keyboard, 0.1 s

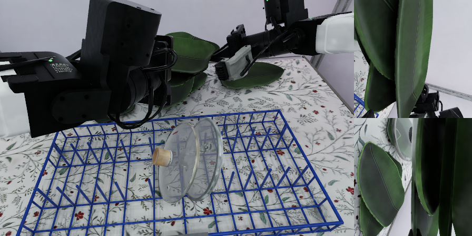R 77 306 498, -84 42 34, -35 -91 25, 2. L -32 241 370, 28 39 88, 8 -92 39, 71. Camera 486, -3 73 69, 100 3 0

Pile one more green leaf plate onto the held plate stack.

R> x2 L> a12 r16 e3 j2
